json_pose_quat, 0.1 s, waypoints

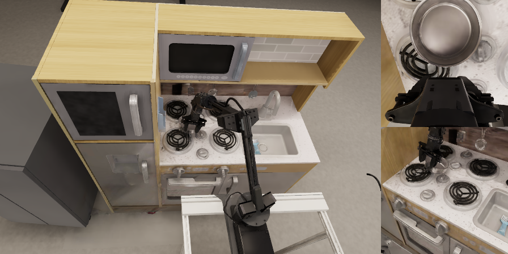R 364 142 144, -22 19 -96, -9 -98 -18, 36. Camera -194 257 940, 58 -11 -81, -9 -99 8
{"arm": {"position": [0.364, 0.142, 0.144], "rotation": [0.094, -0.988, 0.034, 0.114], "gripper": 0.036}}

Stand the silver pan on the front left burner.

{"arm": {"position": [0.363, 0.141, 0.141], "rotation": [0.096, -0.988, 0.035, 0.118]}}
